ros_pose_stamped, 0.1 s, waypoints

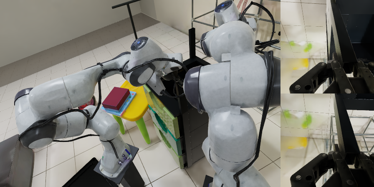R 615 -258 896, 40 -28 -87, 56 83 -1, 23. L 300 -33 902, 42 -26 -87, 57 82 3, 24. Camera -301 -276 1455, 57 50 -65, 47 -85 -23
right_pose: {position: {x: 0.6148, y: -0.2583, z: 0.8964}, orientation: {x: 0.284, y: 0.925, z: -0.079, w: 0.241}}
right_gripper: {position: 0.0234}
left_pose: {position: {x: 0.3003, y: -0.0333, z: 0.9017}, orientation: {x: 0.290, y: 0.923, z: -0.064, w: 0.246}}
left_gripper: {position: 0.0236}

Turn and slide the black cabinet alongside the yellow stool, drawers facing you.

right_pose: {position: {x: 0.6412, y: -0.2251, z: 0.9017}, orientation: {x: 0.261, y: 0.934, z: -0.052, w: 0.238}}
right_gripper: {position: 0.0002}
left_pose: {position: {x: 0.2930, y: -0.0581, z: 0.9063}, orientation: {x: 0.277, y: 0.930, z: -0.070, w: 0.231}}
left_gripper: {position: 0.0000}
